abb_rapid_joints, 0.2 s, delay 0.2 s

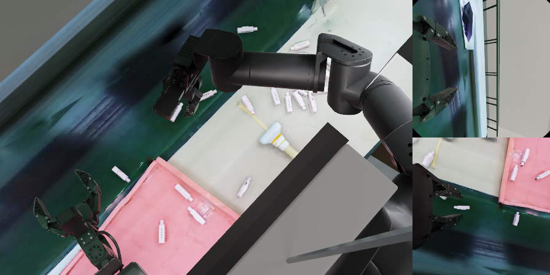R joints -48 -29 59 -71 23 16 73, 522 -133 39, 1 21 -98, 96 26 7, 49. L joints -1 12 -6 -90 11 12 -4, 587 218 105, 95 -16 -27, -17 -99 1, 108. Camera 160 135 1331, 18 -19 -96, -73 -69 0
T_ROB_R: MoveAbsJ [-48.3,-28.6,59.0,-70.8,23.0,16.3,73.2], vmax, fine, tool0;
T_ROB_R: g_MoveTo 48.8;
T_ROB_L: MoveAbsJ [-1.2,12.1,-6.2,-90.4,10.9,12.0,-4.2], vmax, fine, tool0;
T_ROB_L: g_MoveTo 108.0;

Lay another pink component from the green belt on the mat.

T_ROB_R: MoveAbsJ [-48.0,-28.4,58.7,-70.4,22.8,15.8,72.5], vmax, fine, tool0;
T_ROB_R: g_MoveTo 39.3;
